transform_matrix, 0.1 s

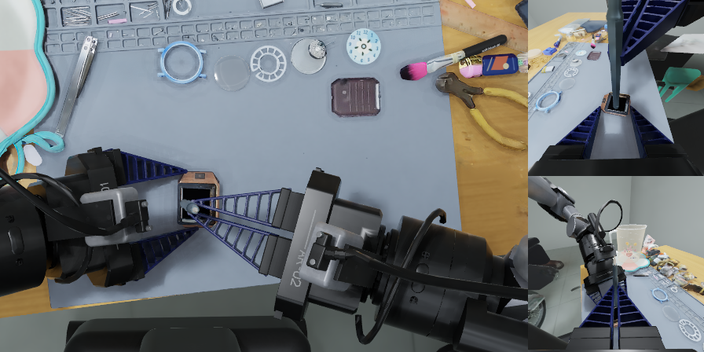R 270 -19 112, 26 95 -19, 96 -27 -2, 8. L 273 -4 12, 17 -86 -49, -98 -19 0, 56. Camera 299 -6 707, 0 -11 -99, 0 -99 11
right matrix: 0.073 0.963 0.259 0.270 0.182 -0.268 0.946 -0.019 0.981 -0.022 -0.194 0.112; gripper: 0.008
left matrix: 0.095 -0.981 0.169 0.273 -0.477 -0.194 -0.857 -0.004 0.874 0.001 -0.487 0.012; gripper: 0.056

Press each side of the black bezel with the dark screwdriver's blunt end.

right matrix: 0.079 0.963 0.258 0.271 0.198 -0.269 0.943 -0.022 0.977 -0.023 -0.211 0.114; gripper: 0.003
left matrix: 0.094 -0.981 0.169 0.273 -0.477 -0.194 -0.857 -0.004 0.874 0.000 -0.486 0.012; gripper: 0.053
